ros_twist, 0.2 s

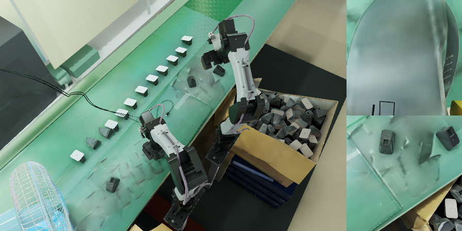R 195 -357 311, 36 -30 -88, -56 -83 5, 94. L 222 62 79, 3 -1 -100, -31 -95 0, 65. Camera -103 396 1167, 30 -42 -86, -82 -57 0

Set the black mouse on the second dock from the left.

right_twist: {linear: {x: 0.000, y: 0.000, z: 0.000}, angular: {x: 0.00, y: 0.00, z: 0.00}}
right_gripper: {position: 0.094}
left_twist: {linear: {x: 0.004, y: 0.000, z: 0.001}, angular: {x: 0.00, y: 0.00, z: 0.00}}
left_gripper: {position: 0.060}
